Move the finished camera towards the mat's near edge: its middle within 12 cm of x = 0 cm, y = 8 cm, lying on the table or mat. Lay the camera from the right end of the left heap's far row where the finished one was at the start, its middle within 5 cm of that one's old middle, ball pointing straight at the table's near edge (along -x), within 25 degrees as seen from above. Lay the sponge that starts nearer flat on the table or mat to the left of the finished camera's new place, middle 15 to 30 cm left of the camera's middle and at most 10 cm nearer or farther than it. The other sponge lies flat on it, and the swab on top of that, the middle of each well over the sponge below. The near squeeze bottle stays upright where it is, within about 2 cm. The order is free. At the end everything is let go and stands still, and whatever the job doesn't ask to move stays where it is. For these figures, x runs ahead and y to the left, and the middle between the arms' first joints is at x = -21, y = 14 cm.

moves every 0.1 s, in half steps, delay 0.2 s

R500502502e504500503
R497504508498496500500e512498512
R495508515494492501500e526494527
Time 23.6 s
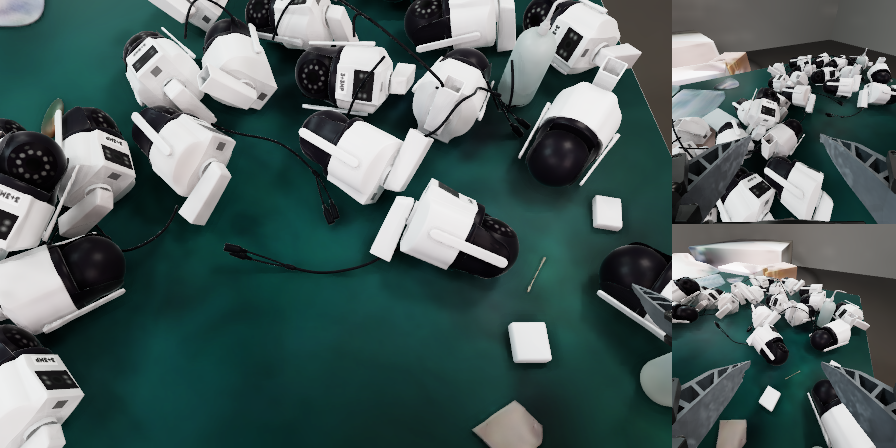C564 R586629305462559572588498548082e594602185 L389627285522555581596502472083e408589164

R492512523490488500500e538490541
R487518532488484500500e546488554
R481522540486482500500e552484567
R478524545484480497500e554480580
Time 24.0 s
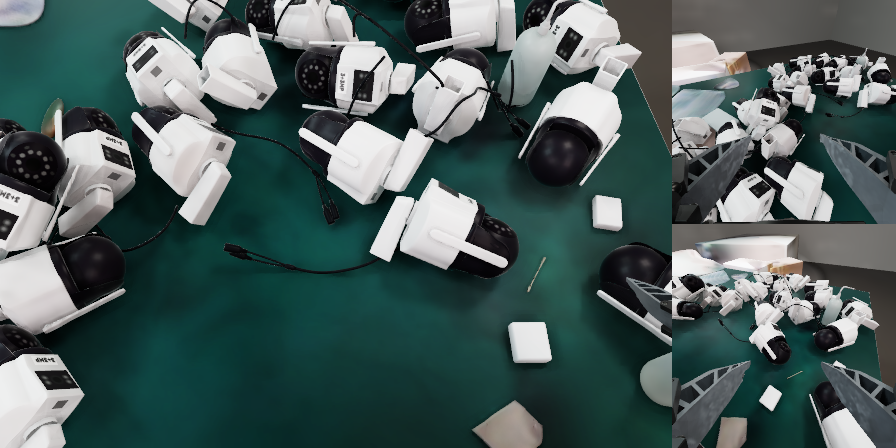C564 R586631309458562566585501553082e599600190 L389627285522555581596502472083e408589164

R472526550482476497500e554476594
R465528555480474497500e551474608
R460530558479474493500e543472619
R454528559477474490500e534468627
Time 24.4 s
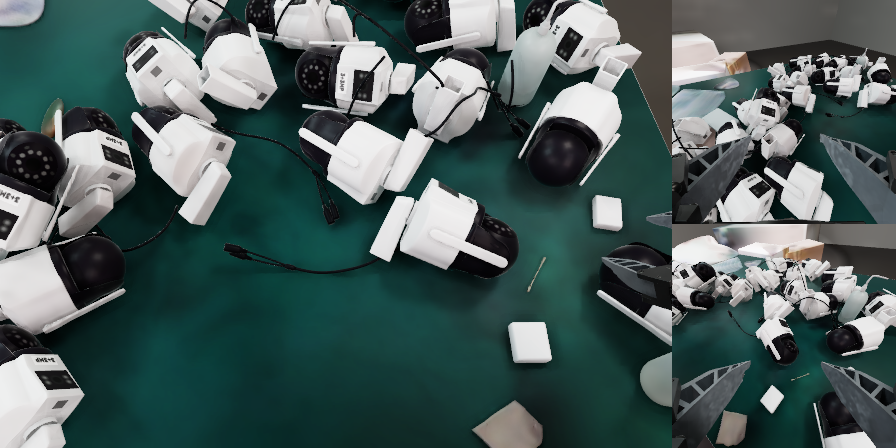C564 R581636318450569552576507564082e609596207 L389627285522555581596502472083e408589164

R448526560477474490500e522466635
R442528559476474488500e510466639
R436530556476474486500e495466641
R432526556478474484500e481468639
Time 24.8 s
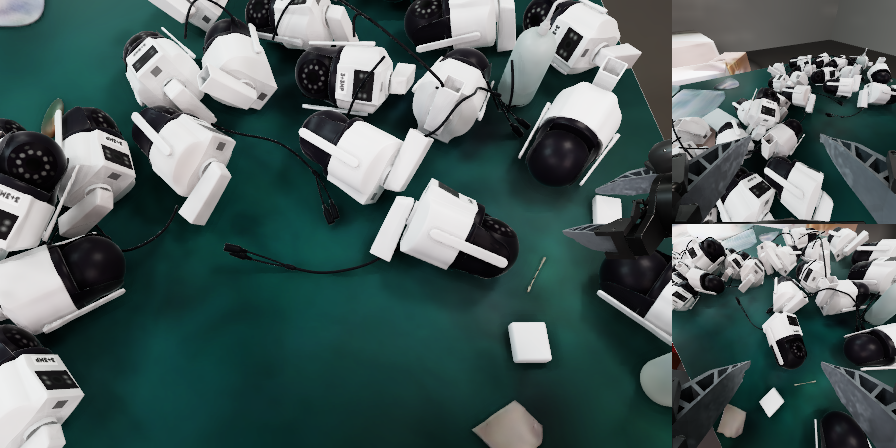C564 R572643331447580528564515576082e614590235 L389627285522555581596502472083e408589164

R429528551480476485500e468470633
R427520549483478483500e458468623
R428512545485480481500e449470613
R428510541489480482500e443474602
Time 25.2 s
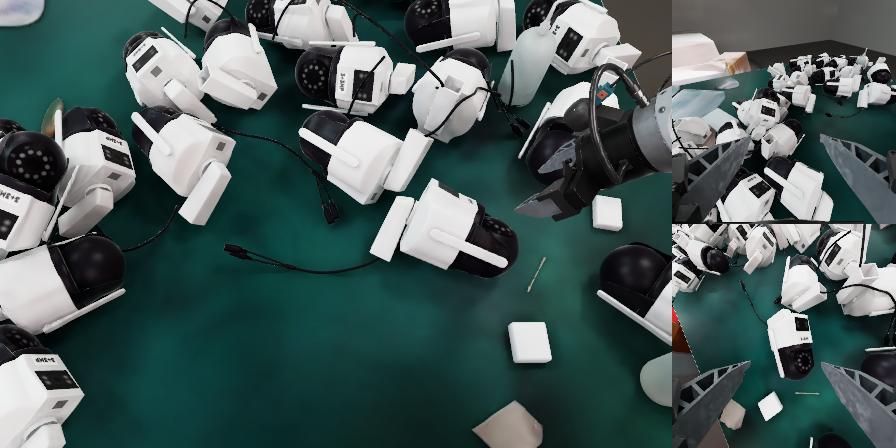C564 R559648341454588508553520582082e609584260 L389627285522555581596502472083e408589164

R432512533490482484500e441478588
R437510528490486484500e443482576
R446508522492488487500e447484562
R453508517496490489500e456488547
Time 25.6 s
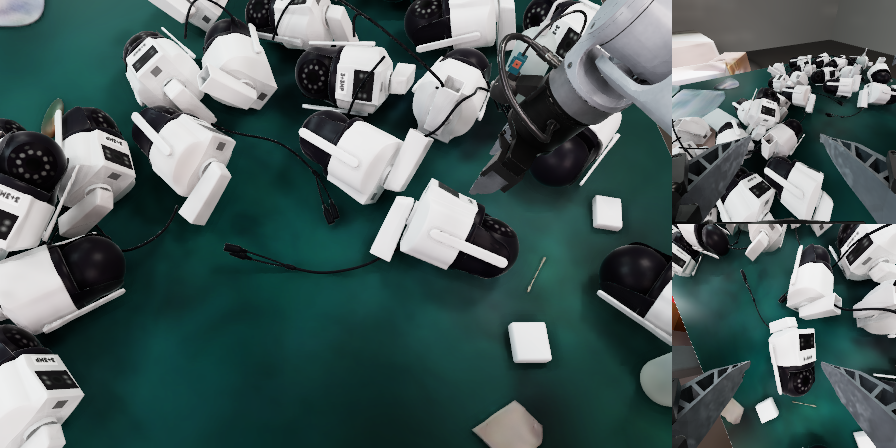C564 R547650347463593498547521586082e600579276 L389627285522555581596502472083e408589164

R466506511497494491500e466492533
R479502507499496496500e479496519
R491500503e490498509
hold
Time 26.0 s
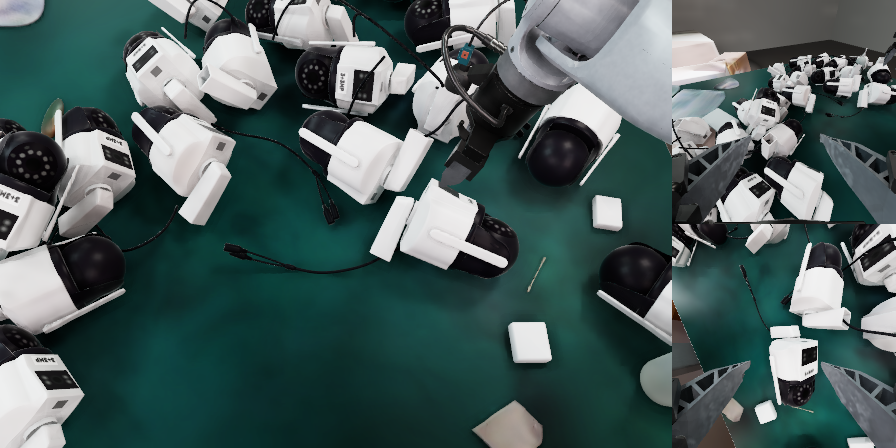C564 R539651350470595493543520588082e592577285 L389627285522555581596502472083e408589164

hold
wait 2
R489532504498498498500e481508517
R463606514495492491500e446530548
R440666510494486485500e414552569
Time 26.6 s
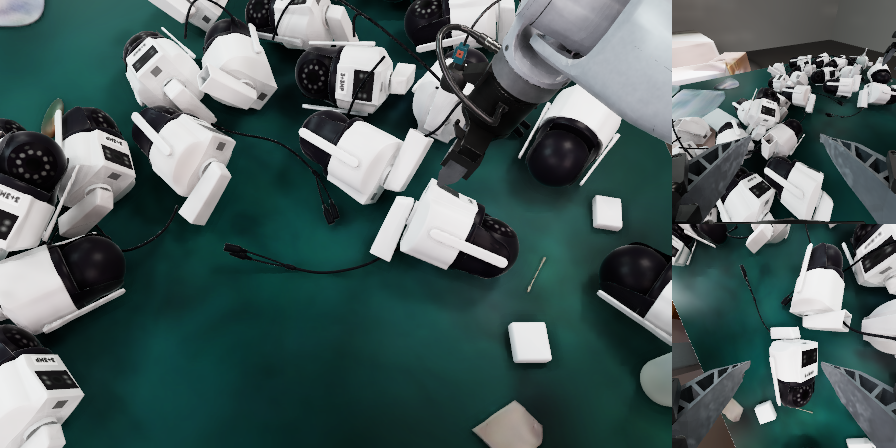C564 R538652351470595493543520588082e589579288 L389627285522555581596502472083e408589164

R440648494494486487500e422552556
R467574491495492495500e459528526
R492520499
hold
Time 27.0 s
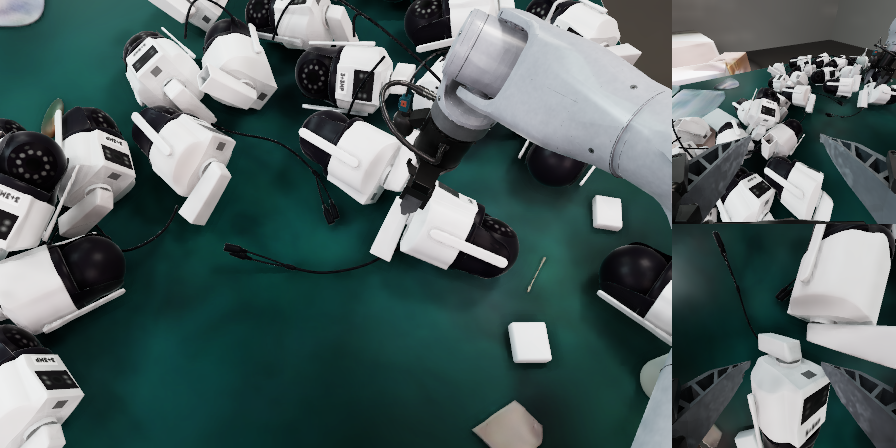C564 R529677352477597488538520590082e579585296 L389627285522555581596502472083e408589164

hold
hold
R496510497500498500481
R494518497500500500481
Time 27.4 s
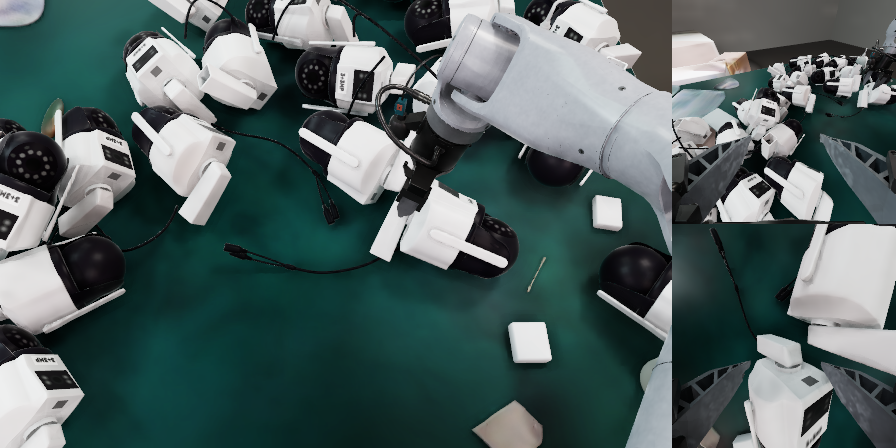C564 R529677352477597488538520590082e577586297 L389627285522555581596502472083e408589164

R496522497500500500490
R496518497
R496516499
R496514499
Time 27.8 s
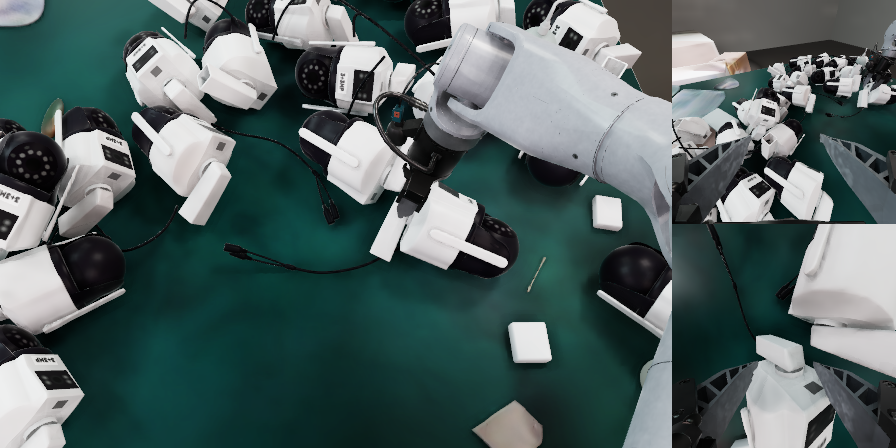C564 R528681352477597487538520590064e577587297 L389627285522555581596502472083e408589164

R496514499
R496512499
R496510499
R496510499e491494505
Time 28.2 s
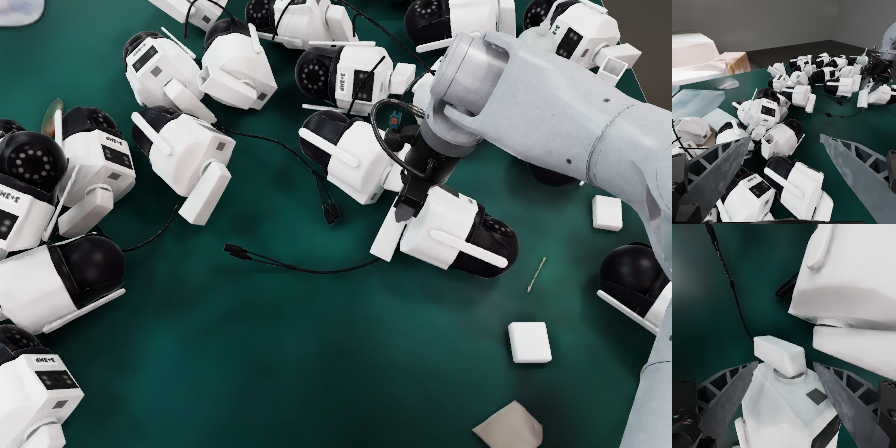C564 R528684351477597487537521590064e576588298 L389627285522555581596502472083e408589164

R496508501e491494505
R502506502
R499506504
R500508502
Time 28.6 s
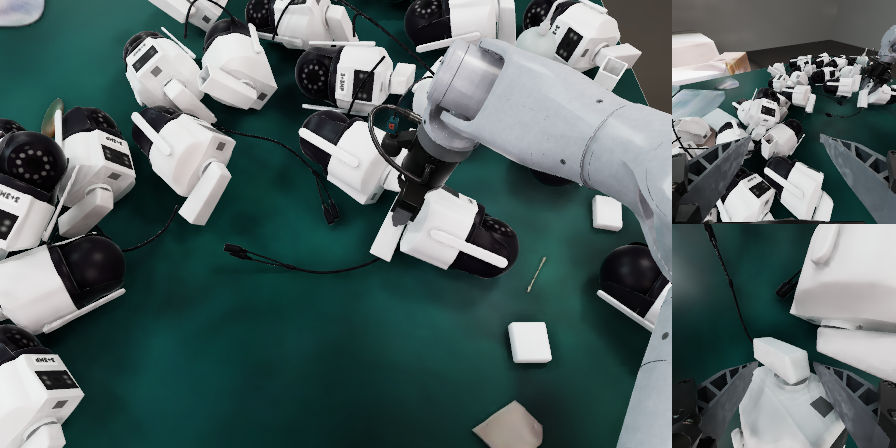C564 R527685351477596487538521590064e575588298 L389627285522555581596502472083e408589164

R498508500
R498506500
R498506500
R496506499
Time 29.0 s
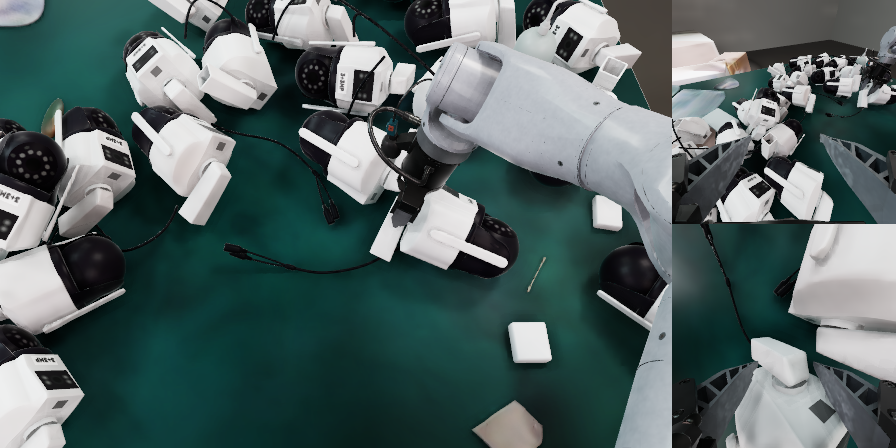C564 R527687351477597487538520590064e575589298 L389627285522555581596502472083e408589164

R496506501
R498506502
R498508502
R498506500
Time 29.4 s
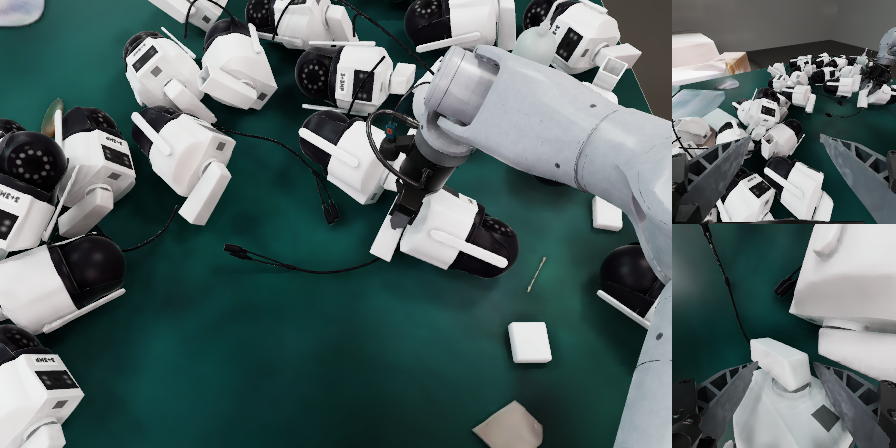C564 R526688351477597487537521590064e574590298 L389627285522555581596502472083e408589164

hold
Re493492503
Re493492503
hold
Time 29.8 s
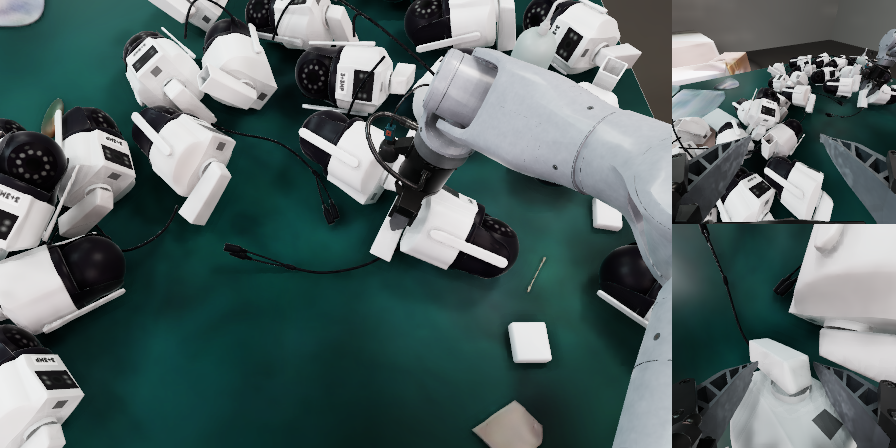C564 R526689350477596487538521590064e574590298 L389627285522555581596502472083e408589164

hold
hold
hold
hold
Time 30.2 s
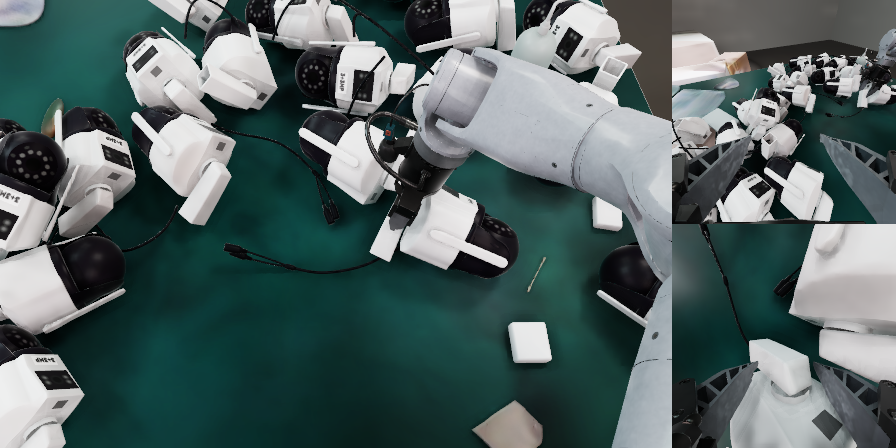C564 R526689351477597488537520591064e574589299 L389627285522555581596502472083e408589164

hold
hold
R500500502500500500460
R500500502500500500460
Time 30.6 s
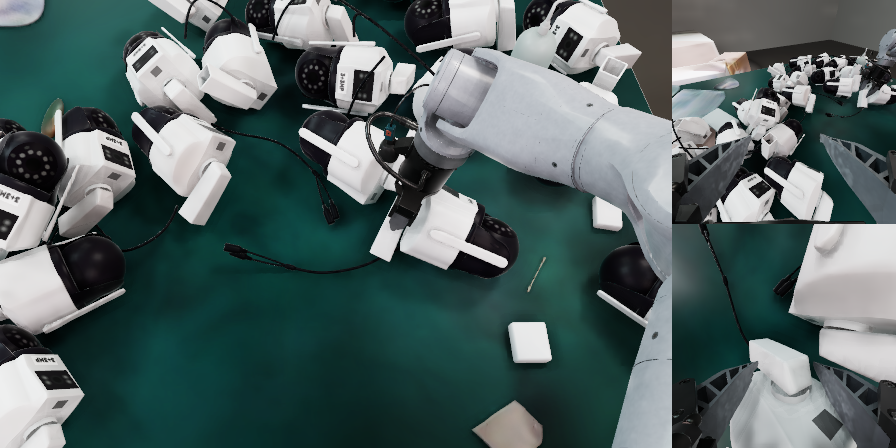C564 R526689351477597488538520590064e574589299 L389627285522555581596502472083e408589164

R500500500500502500460
R502502500500500500460
R502502500500500500460
R502502500500500500460
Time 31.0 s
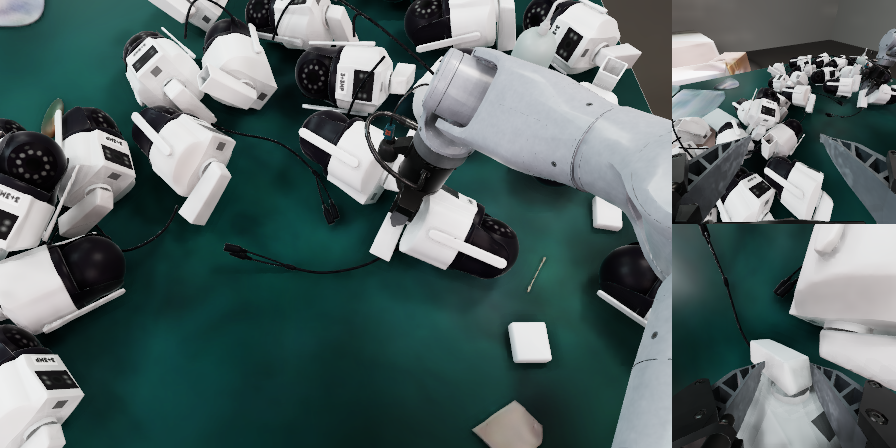C564 R526689351477597488538521590047e574589299 L389627285522555581596502472083e408589164

R500492500493508507490
R498484498485514516490
R496480497483516519460
R498480498483516519460
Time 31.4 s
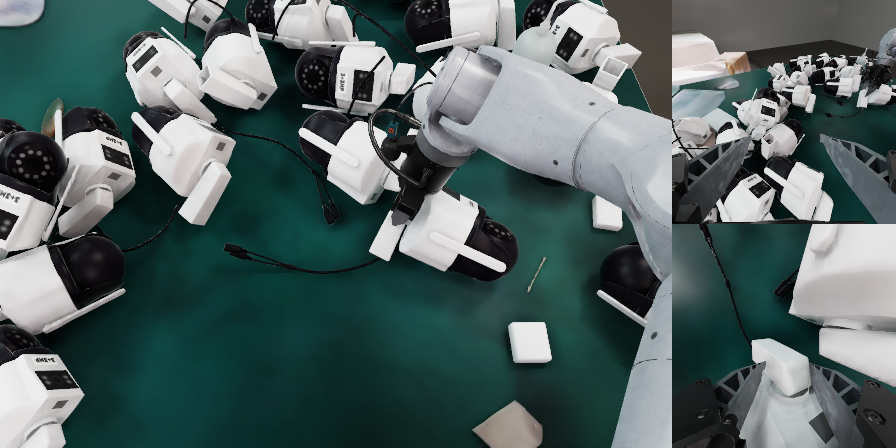C564 R526687350471594484541527587041e574590299 L389627285522555581596502472083e408589164

R495488491482518521464
R494494485480518521467
R493498479478518523469
R493500479480518523469
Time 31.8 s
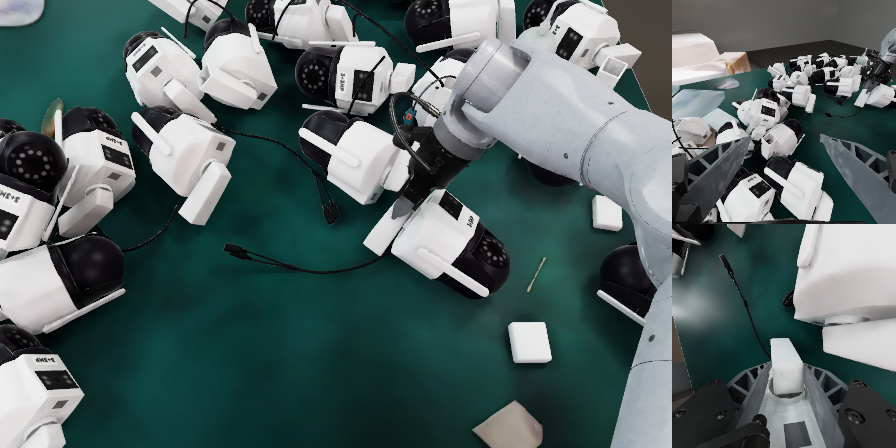C564 R525685349458588477545542579031e574593298 L389627285522555581596502472083e408589164

R494500477480518523470
R494498477478520523490
R493498479478520523490
R493498479478518523490
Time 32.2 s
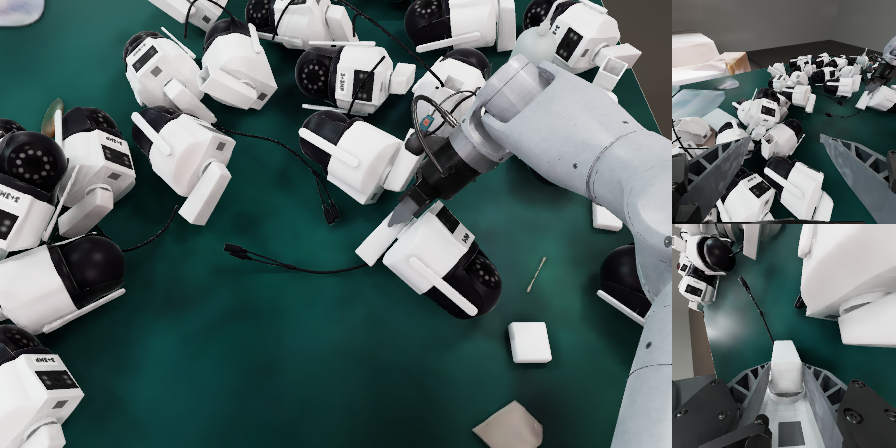C564 R523684345441576472546560566030e576598297 L389627285522555581596502472083e408589164

R494498477478518523490
R494498477478520523490
R493498479478520523490
R493496479480518523490
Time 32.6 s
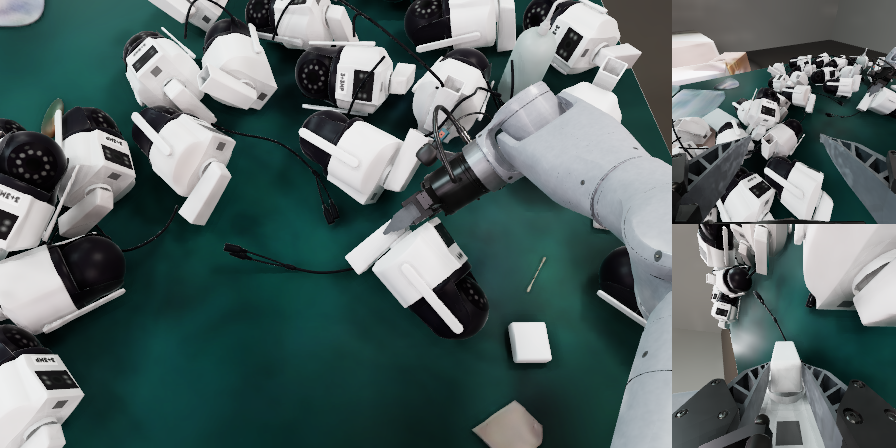C564 R521684340426561470542576549030e577604294 L389627285522555581596502472083e408589164

R493496479480518523490
R493494479478520523490
R495484481486512514490
R497474483495504507490
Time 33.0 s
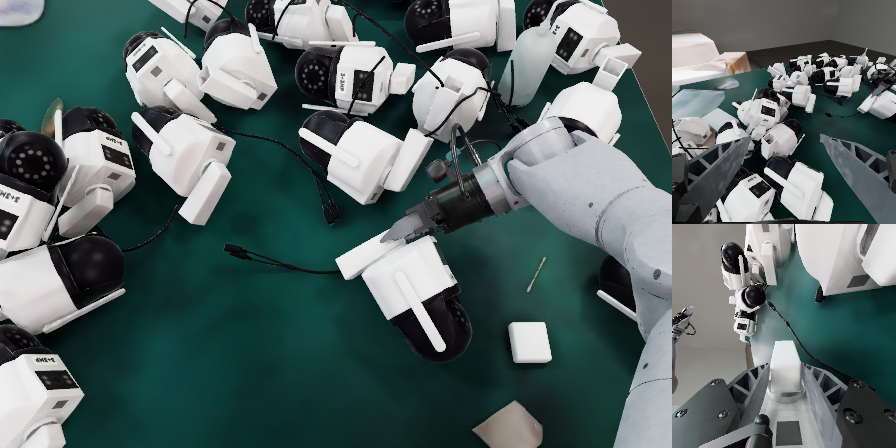C564 R519684336413542474534589530030e581609291 L389627285522555581596502472083e408589164

R495462491
R495460493
R495460493e521468495
R497468495e514472498
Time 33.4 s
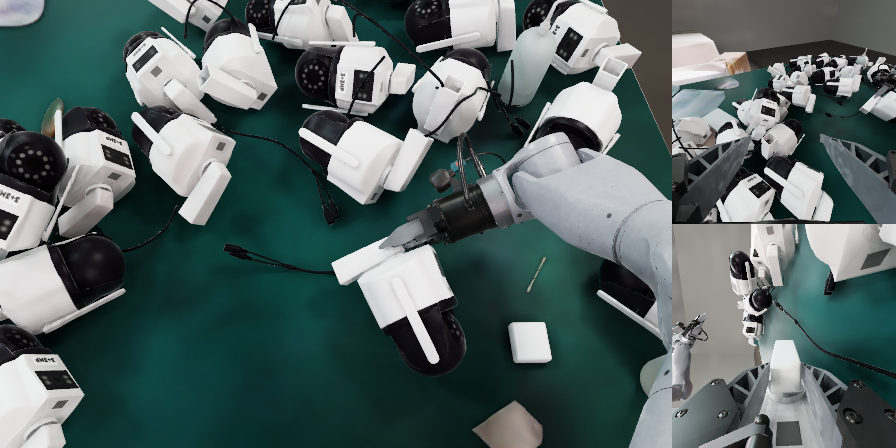C564 R518680332412540474533590528030e585607288 L389627285522555581596502472083e408589164

R499470494
R495466491
R495462491
R495460491
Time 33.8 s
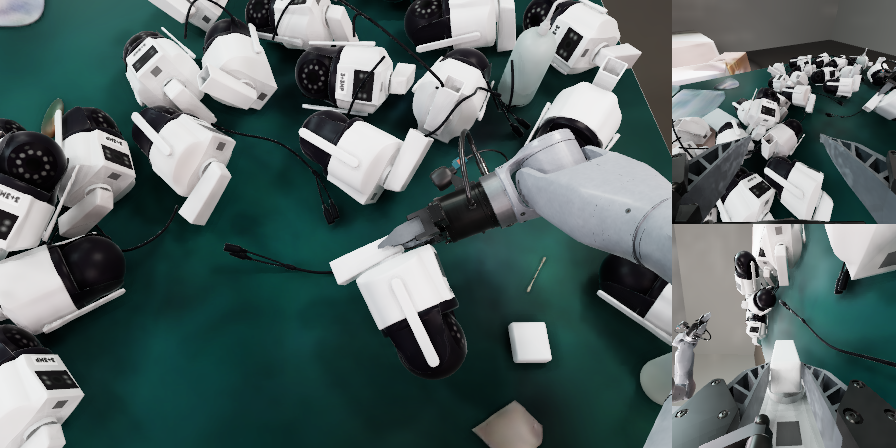C564 R517676331412540474533590528030e588603287 L389627285522555581596502472083e408589164

R495460493
R495468495
R496478499
R498486502e499488504
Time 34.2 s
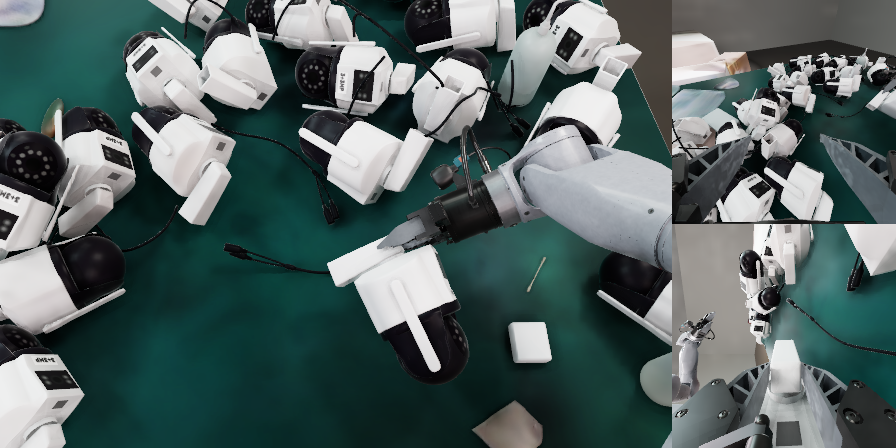C564 R517670328412540474533590528030e592599285 L389627285522555581596502472083e408589164

R498488502e497490504
R498490502
R496490501
R496490501
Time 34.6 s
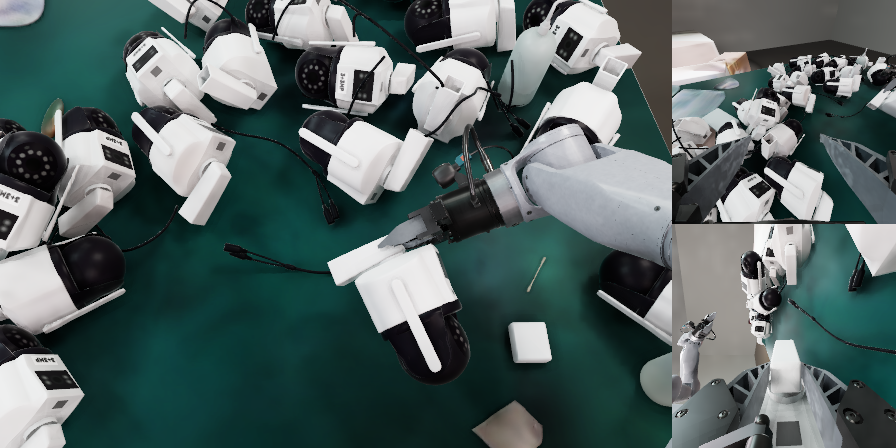C564 R517670328412540475533590528030e593598285 L389627285522555581596502472083e408589164

R498494502
R498494502
hold
hold
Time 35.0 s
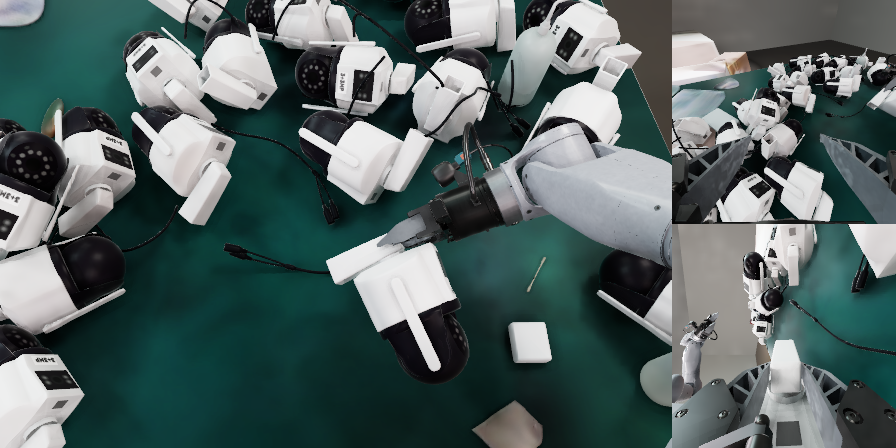C564 R516669328412539475532591528030e593598285 L389627285522555581596502472083e408589164

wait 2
R467510466500488500490e490496511
R406532391500466500490e467486531
R376544326498454500490e450474547
R408532341496462497490e455474539
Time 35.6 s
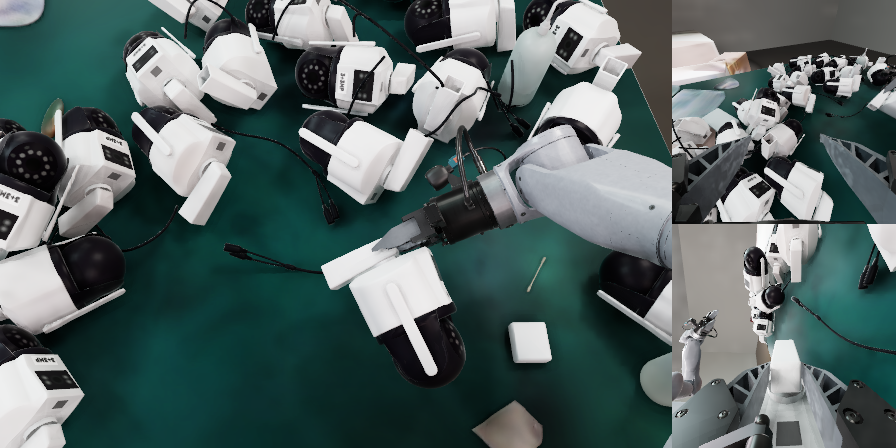C564 R512671323413539470530590530030e591597286 L389627285522555581596502472083e408589164

R464514421498480498490e477486518
R492502485
hold
hold
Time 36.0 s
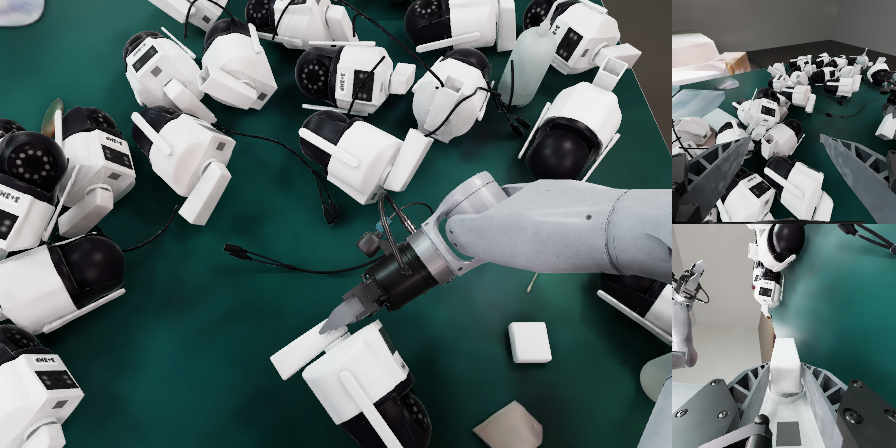C564 R497676300421539453524591534030e584594292 L389627285522555581596502472083e408589164

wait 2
R500510498
R500518498
R500522498
R500520498
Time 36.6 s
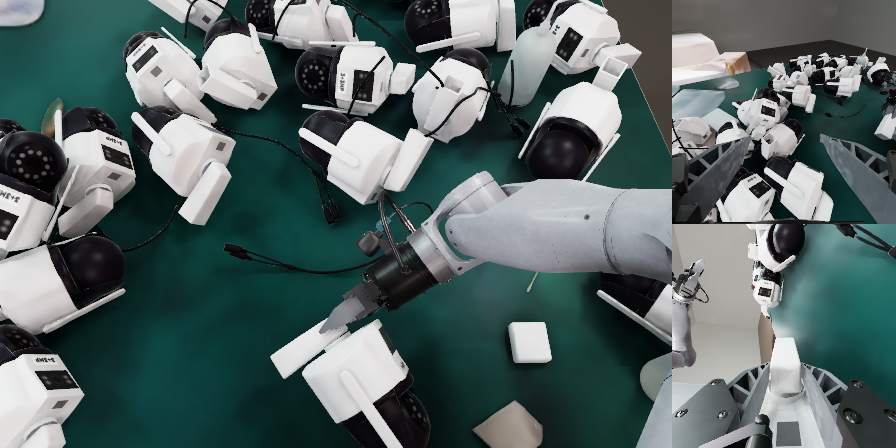C564 R497677300421539453524591535030e584594292 L389627285522555581596502472083e408589164

R500518498
R500516498
R500516498
R500514498
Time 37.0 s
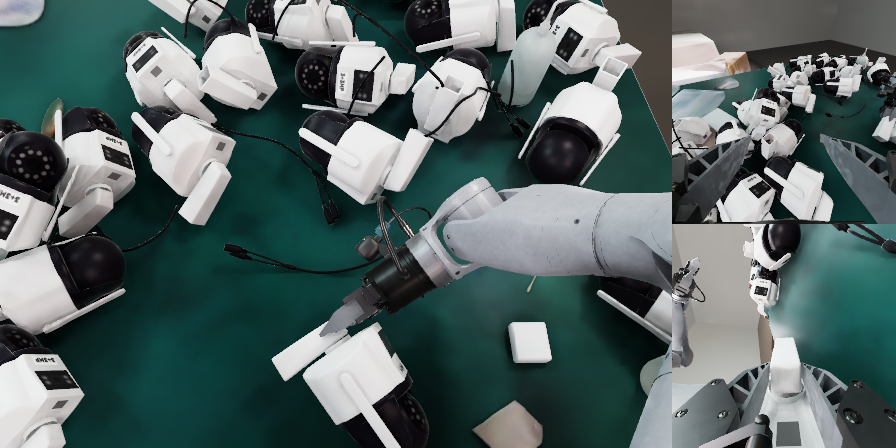C564 R497681300421539453524591535030e582597293 L389627285522555581596502472083e408589164

R500510498
R500510498503502492490
R500510498508502489490
R502506498508502489490
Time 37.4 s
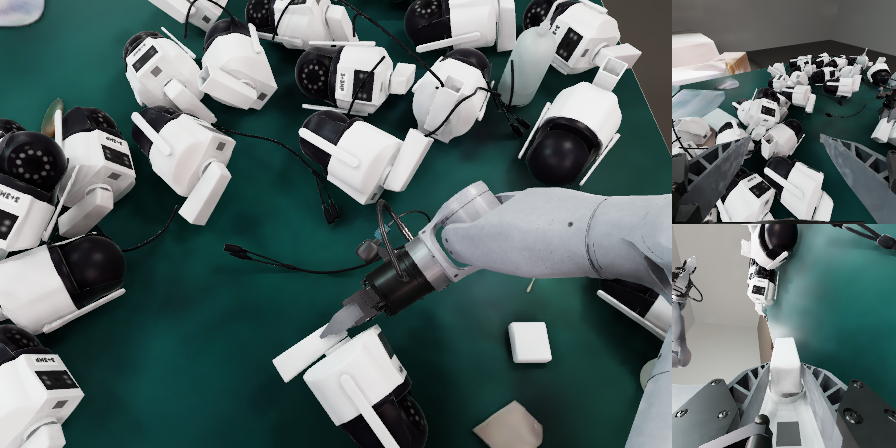C564 R497683300421540453525590535030e582598293 L389627285522555581596502472083e408589164

R502506502508502489490
R504508503508502489490
R506510503508502489490
R506512501508502487490
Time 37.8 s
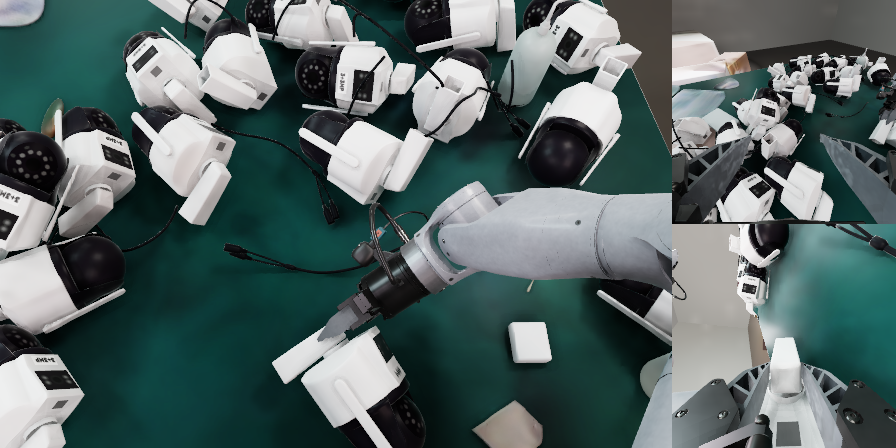C564 R496684300424549457533586540030e583595293 L389627285522555581596502472083e408589164

R506512501508502487490
R506510501506502491490
R506510501506502491490
R506512501508502487490
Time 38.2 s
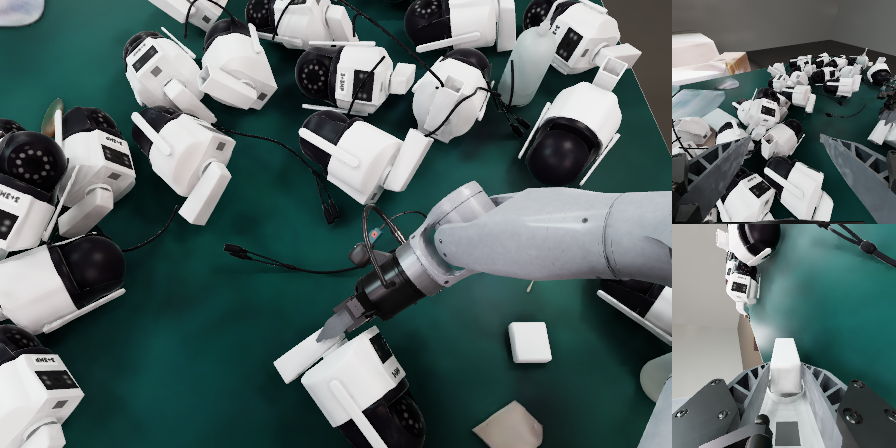C564 R496685300427556460539582543030e585592292 L389627285522555581596502472083e408589164

R508512501508502487490
R508512501508502487490
R506510501508502491490
R506506499503500494490
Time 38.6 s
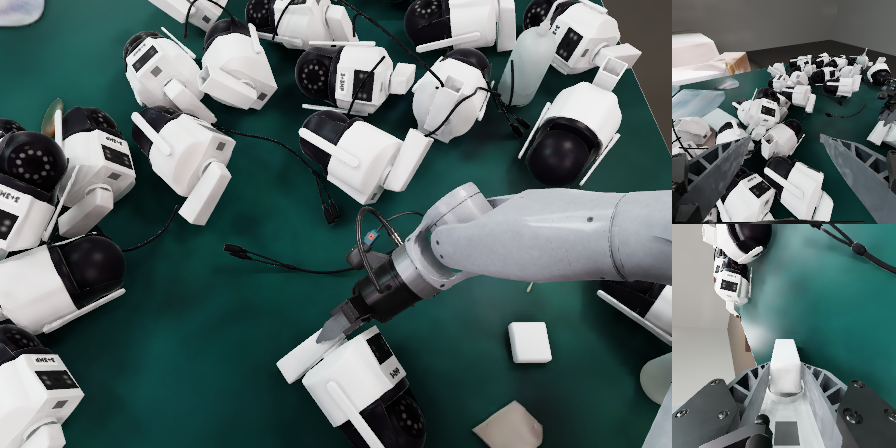C564 R497687300431563464546576546030e585591292 L389627285522555581596502472083e408589164

R506506501
R506506501
R506506501
R506506501
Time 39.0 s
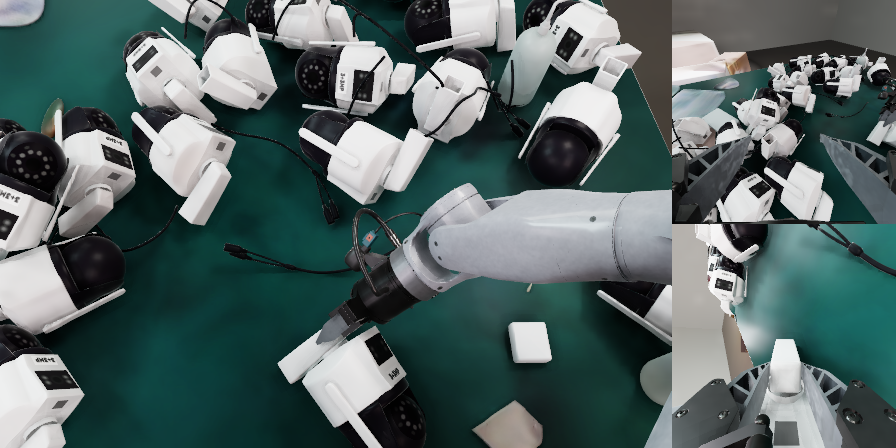C564 R497687300432564465547575547030e586590292 L389627285522555581596502472083e408589164

R506506501
R506506501
R504506501
R504506501
R504506501
R504504501
R504504501
R504504501
R504504501
R504504501
R504504501502500498540
R504504501502500498540
R500498498500502502539
R494494499500500502519
